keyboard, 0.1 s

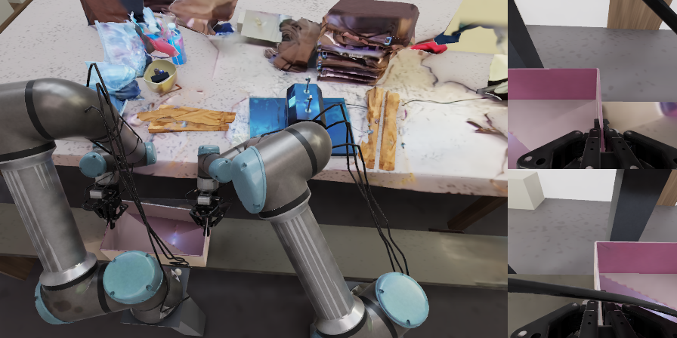R -162 1064 416, -5 73 -68, -100 -1 6, 6. L -517 1058 441, -5 75 -65, -100 -2 6, 6. Camera 1158, 1 84 55, 100 -1 0

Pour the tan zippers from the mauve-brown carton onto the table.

R> x6 L> x5
